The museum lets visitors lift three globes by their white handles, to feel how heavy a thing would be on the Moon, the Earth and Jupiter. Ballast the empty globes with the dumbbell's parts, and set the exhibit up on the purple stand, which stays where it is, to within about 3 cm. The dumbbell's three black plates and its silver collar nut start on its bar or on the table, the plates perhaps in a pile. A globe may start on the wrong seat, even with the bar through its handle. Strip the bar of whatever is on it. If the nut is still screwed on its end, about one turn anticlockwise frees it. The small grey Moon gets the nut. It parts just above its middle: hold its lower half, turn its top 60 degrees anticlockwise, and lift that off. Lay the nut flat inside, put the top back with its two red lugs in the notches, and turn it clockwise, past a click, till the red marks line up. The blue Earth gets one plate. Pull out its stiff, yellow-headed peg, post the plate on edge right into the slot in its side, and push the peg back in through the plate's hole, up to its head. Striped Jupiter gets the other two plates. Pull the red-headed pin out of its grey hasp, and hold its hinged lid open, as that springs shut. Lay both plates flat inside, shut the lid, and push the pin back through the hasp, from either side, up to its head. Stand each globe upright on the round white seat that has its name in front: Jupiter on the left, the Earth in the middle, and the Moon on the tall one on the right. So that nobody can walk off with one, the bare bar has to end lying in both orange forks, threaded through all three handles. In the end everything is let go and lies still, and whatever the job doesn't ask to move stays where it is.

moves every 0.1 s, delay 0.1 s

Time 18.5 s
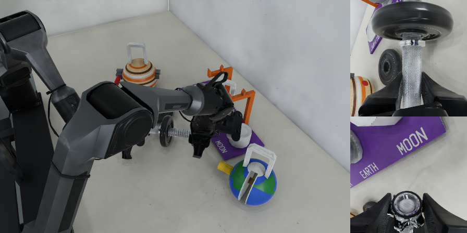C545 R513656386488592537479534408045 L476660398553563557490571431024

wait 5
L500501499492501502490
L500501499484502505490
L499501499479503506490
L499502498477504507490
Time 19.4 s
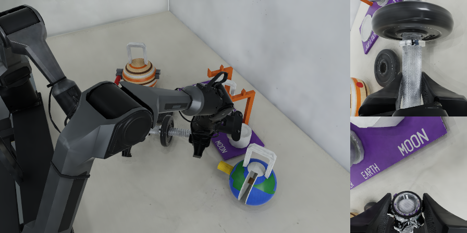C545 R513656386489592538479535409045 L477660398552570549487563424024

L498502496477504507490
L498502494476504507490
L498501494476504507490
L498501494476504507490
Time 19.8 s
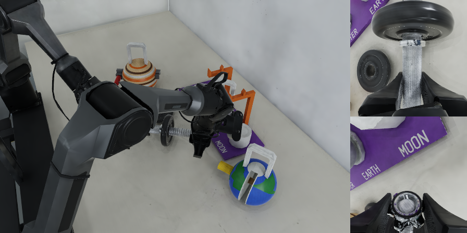C545 R514656386489592538479535409045 L477661398547584526479539411024

L498500494476504506490
L498500494476503506490
L498500494476503506490
L498500494475502507490
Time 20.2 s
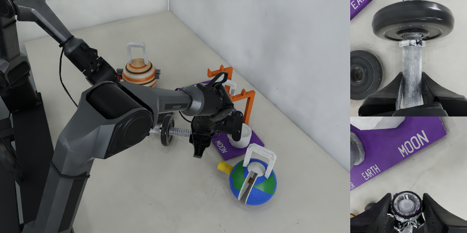C545 R514656386489592538479535409045 L477661397541591500472513405024

L497500494475502507490
L497500494475502507490
L496500493474502508490
L496500492474502509490
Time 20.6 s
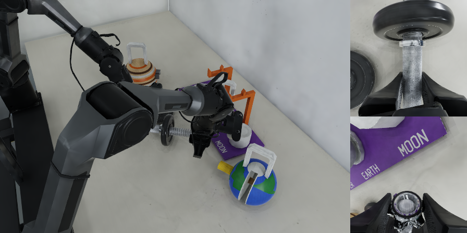C545 R513656386489592538479535409045 L476661397533590472467483407024

L496499491473502509490
L496499490473502509490
L497498490472502509490
R502500500 L498497490472502509490
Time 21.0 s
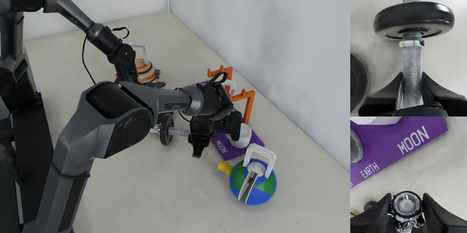C545 R513656386488592538479535409045 L475661396525583450466459415024

R503500500 L499498491480501507490
R503499500 L500499492489500505490
R503500500 L500499492494499503490
R503499500 L500499493496499503490
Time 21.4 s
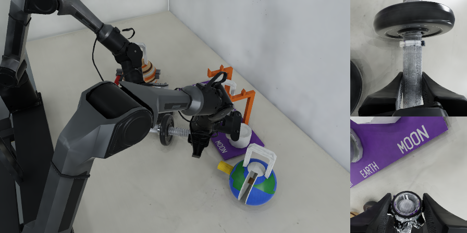C545 R512656386488592538479535409045 L475660396520575436467444424024

R503499500 L500499493496499503490
R502500500 L500499493496498503490
R502499500 L500500493497498502490
L500500494498499502490
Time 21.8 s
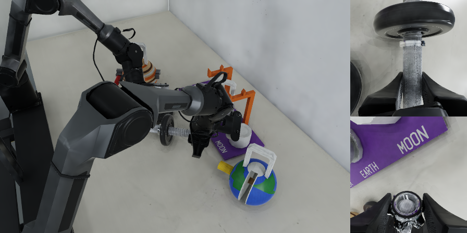C545 R513656386488592538479535409045 L475660395519573435468442425024

L500500495
L500500497
L500500498
hold
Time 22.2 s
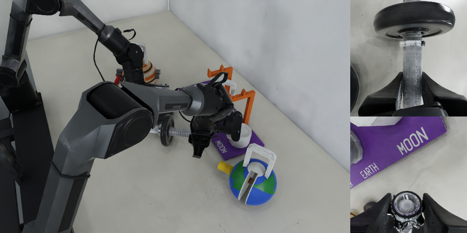C545 R513656386488592538479535409045 L475660395519573434469441426024

hold
hold
hold
hold
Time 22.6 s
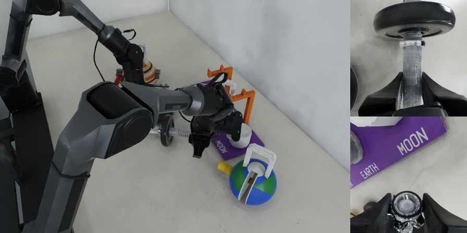C545 R513656386488592538479535409045 L475660395519573434470441425024

L500500500500500500518
L500500500500500500518
L500500500500500499514
L499499500501504497500
L498499500502505496500
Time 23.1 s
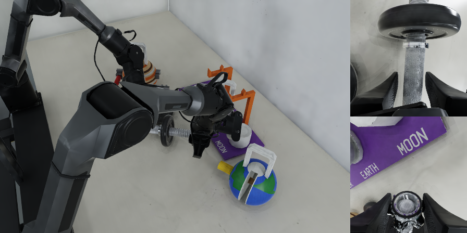C545 R513656386488592538479535409045 L476661394520573434475439425040

L498499500501504497500
L498499500501503498500
L498500500509501497500
L498500500516499495500
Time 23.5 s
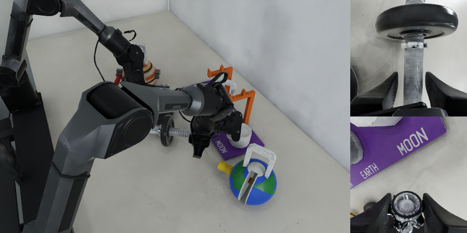C545 R513656386488592538479535409045 L476661394520573435471441425040

L499500502522497494500
L500501504524495493500
L501501506525494493500
L502500507524494492500
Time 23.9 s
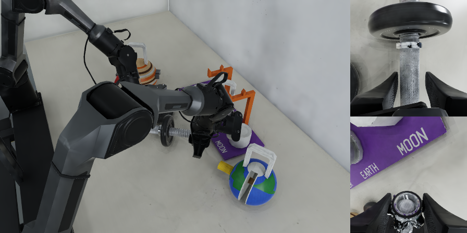C545 R513656386488592538479535409045 L475661394527586456469465412040

L502499506524494492500
L503499506524494492500
L503499505523495492500
L503498505523495491500
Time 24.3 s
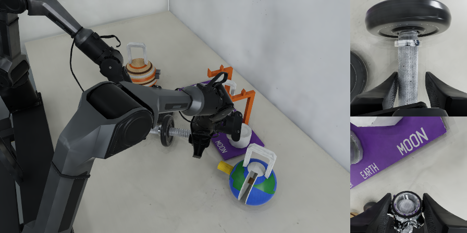C545 R513656386488592538479535409045 L475662395533592479470489405040

L503497505523495491500
L503496504523495491500
L501498506524494492500
L501499507524494492500
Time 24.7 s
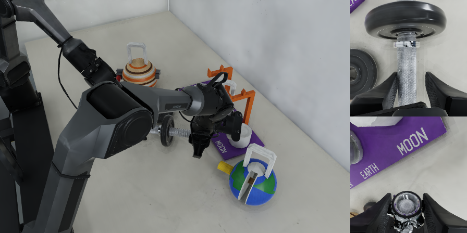C545 R513656386488592538479535409045 L475661395542591505473517405040

L502499508524494492500
L503498508525494492500
L503497508525494491500
L503496507525494491500
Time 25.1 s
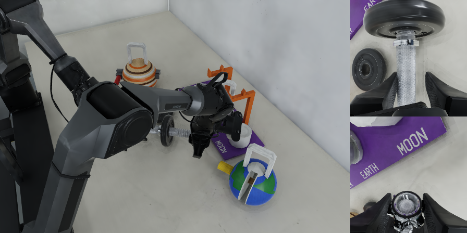C545 R513656386488592538479535409045 L475661396548583530479544413040

L502495507524494491500
L502495506524494491500
L502495505517495493500
L502495505509497495500
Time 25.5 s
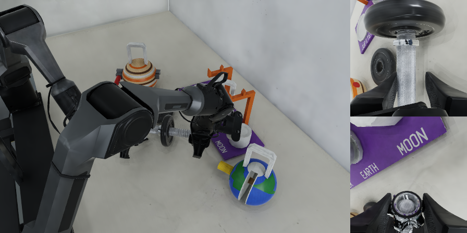C545 R513656386488592538479535409045 L475661397552568552486566427040

L502496504504498497500
L502497503502499497500
L502497503501499498460
L502497503501499498460
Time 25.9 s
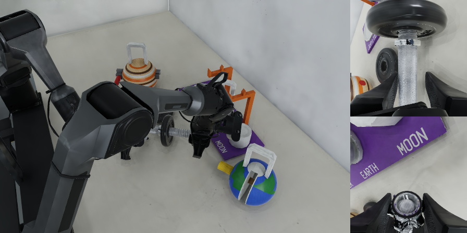C545 R513656386488592538479535409045 L476660398553563557489571430025

L501500500500499499475
L501501499499500499476
L501501499499500499476
L501501499499499499476
L500502499491501502490
L500503500484502504490
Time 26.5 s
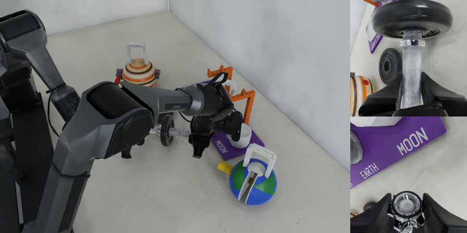C545 R513656386488592538479535409045 L476660398553563557489571431024

L500503499477503506490
L500503498474503507490
L500503497473503508490
L499503496472503508490
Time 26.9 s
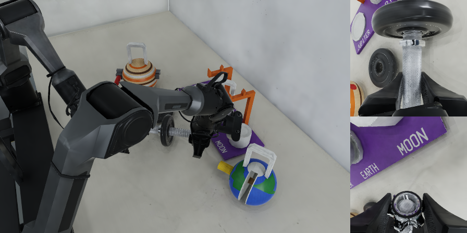C545 R513656386488592538479535409045 L476660398550576541483555418024

L500502495472504507490
L500502494472504507490
L500501495473503506490
L500501495473503506490
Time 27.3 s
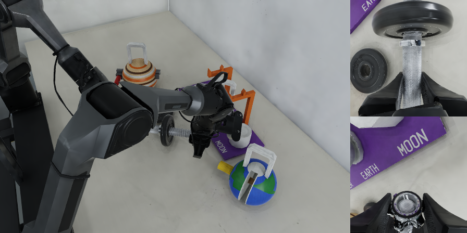C545 R513656386489592538479535409045 L476661397544588515475529407024

L500501495473503506490
L500501496473503506490
L499501496474502506490
L499501496474502506490
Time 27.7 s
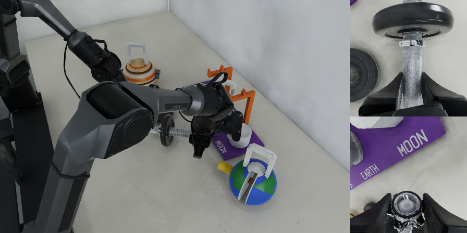C545 R513656386489592538479535409045 L476661397536592488470499405024

L499501496475502506490
L498501496474503507490
L498500495474503507490
L498500495474503507490
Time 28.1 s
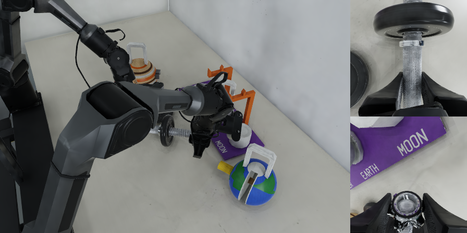C545 R513656386489592537479535409045 L475660396529588462468471410024

L498499495474503507490
L499499495474503507490
L499499496482502505490
L499500497490501502490
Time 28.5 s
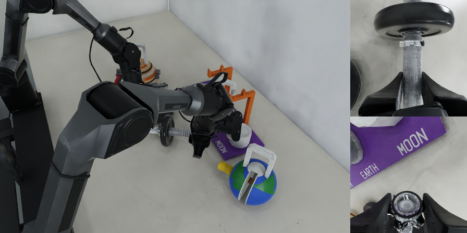C545 R513656386488592537479535409045 L475660395519575437469444423024

L500501498495499501490
L500501498497499500490
hold
hold
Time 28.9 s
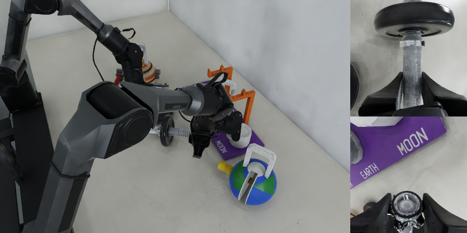C545 R513656386488592537479535409045 L475660395519574435469442425024

hold
hold
hold
hold
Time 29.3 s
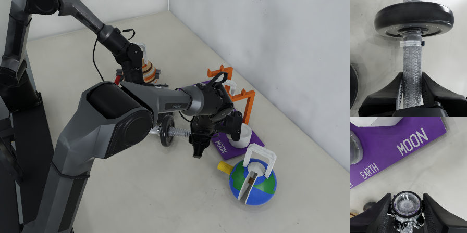C545 R513656386488592537479535409045 L475660395519573434470441426024

hold
hold
L500501500500500500518
L500501500500500500518
L500501500501500500515
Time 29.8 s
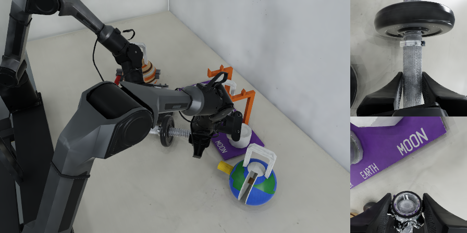C545 R513656386488592537479535409045 L475661394519572434471440426039

L500497501
L500496501
L500496502
L500495502
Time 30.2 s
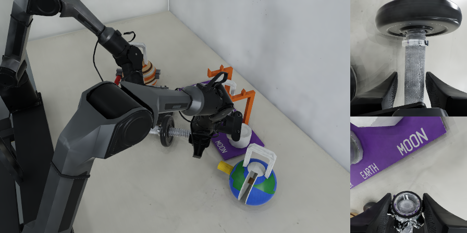C545 R513656386488592537479535409045 L475662394519573434471440425041

L500496501508500497500
L500498501516499495500
L501500502522497494500
L502502503524496493500
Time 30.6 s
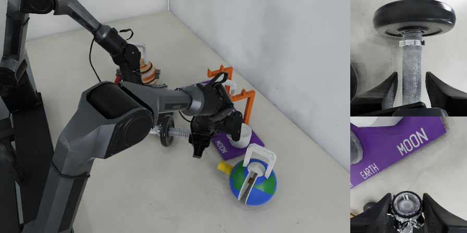C545 R513656386488592537479535409045 L475661394522579442470449420041

L504502505524495492500
L505501506524495491500
L505500505524495491500
L505499505524495491500
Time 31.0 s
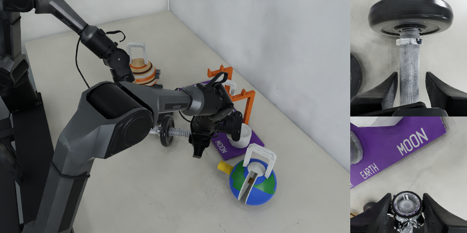C545 R513656386488592537479535409045 L474661395531590469470478407041

L505498504524496491500
L504498503523496491500
L504498503523496491500
L505497503523496491500
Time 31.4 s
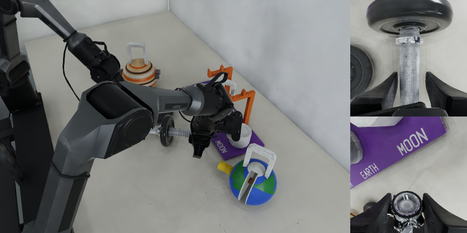C545 R513656386488592537479535409045 L475661395539592495472507404041

L503499505524495492500
L503500507524494493500
L504500507525494492500
L504499507525494492500
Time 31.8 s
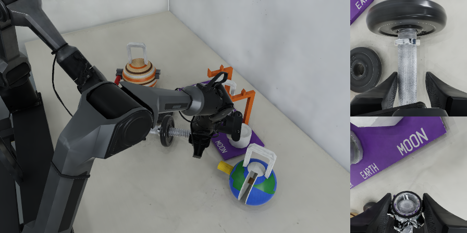C545 R513656386488592537479535409045 L475661396546586521477534409041

L504498506525495492500
L504497505525495492500
L503497505525495492500
L503496505525495491500
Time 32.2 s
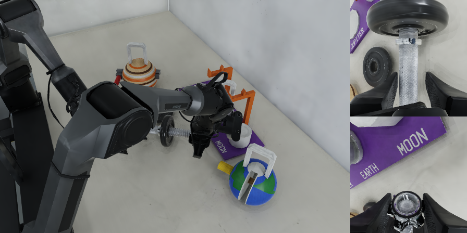C545 R513656386488592537479535409045 L475661397551574545484559421041

L502497504517496494500
L503497503509498496500
L503498502504499498500
L503498502
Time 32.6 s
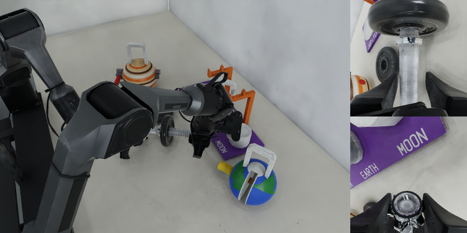C545 R513656386488592537479535409045 L475661398553565555488570429041

L503499501502499498460
L502499501502499499460
L502499501501499499474
L501501499500500500476
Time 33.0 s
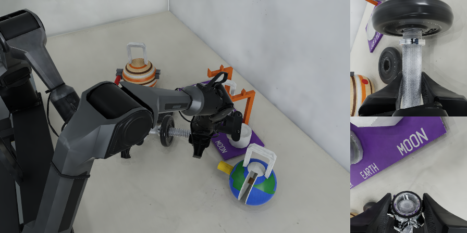C545 R513656386488592537479535409045 L475660398553563557490571431024

L501501499500500500476
L501501499499500500476
L501502500491501502490
L501502500483502504490
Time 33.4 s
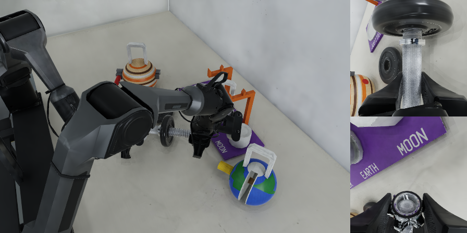C545 R513656386488592537479535409045 L475660398553563557490571431024

L500503498477504507490
L500503498474504507490
L500503497473504507490
L500503496473504507490
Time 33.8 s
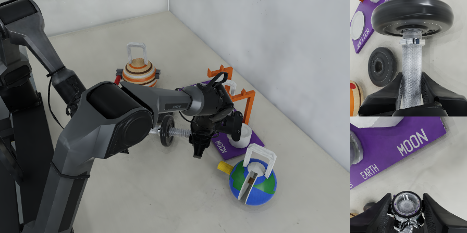C545 R513656386489592538479535409045 L475660398550577540483555418024

L499502495473504507490
L499502494472504507490
L500501494472503506490
L500501494472503506490
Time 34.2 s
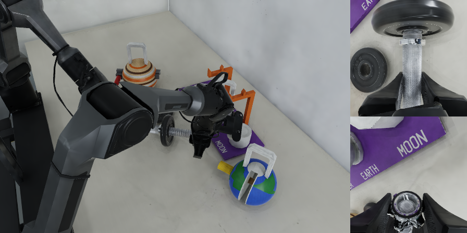C545 R514656386489592538479535409045 L476661398544588516475529408024

L500500495473503506490
L500500495473502505490
L499501495473502505490
L499501496474501505490
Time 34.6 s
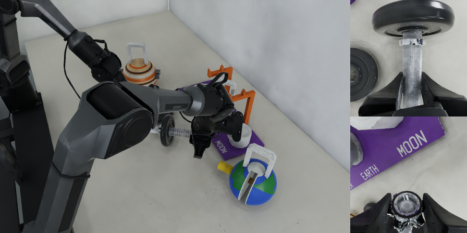C545 R514656386489592538479535409045 L475661397536593488469499405024

L499500495474501506490
L498500495474501507490
L498500495474502507490
L497499494474502507490
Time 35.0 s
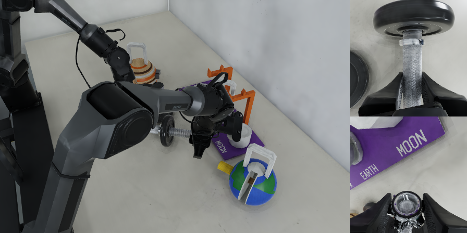C545 R513656386488592537479535409045 L475661396528588461467471410024

L498499495474502507490
L499499495474502507490
L499499496482501505490
L499500497490500503490
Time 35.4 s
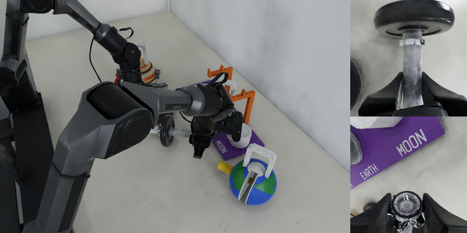C545 R513656386488592537479534409045 L474660395519575436468443424024

L500501498496498501490
L500501498
hold
hold
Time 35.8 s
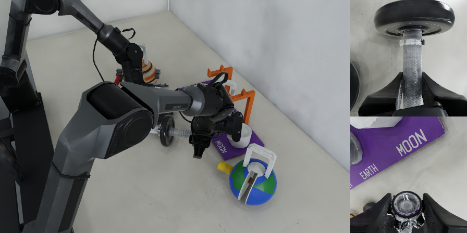C545 R513656386488592537479534409045 L474660395519574435468442425024

hold
hold
hold
hold
